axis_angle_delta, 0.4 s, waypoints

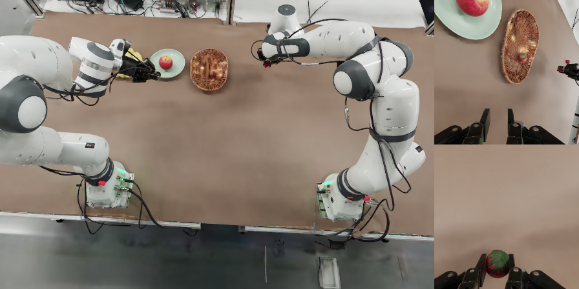R 624 -200 82, 8 1 -100, -25 -97 -3, 27. L 416 327 210, 23 -67 -70, 28 -65 71, 23. Camera -263 25 1120, 37 1 -93, 6 -100 1

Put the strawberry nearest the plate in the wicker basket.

right position: 0.6 14.6 1.0; rotation: 0.09 -0.40 0.91 32.6; gripper: 0.0
left position: 0.0 0.0 0.0; rotation: 0.62 0.31 -0.72 0.1; gripper: 2.3
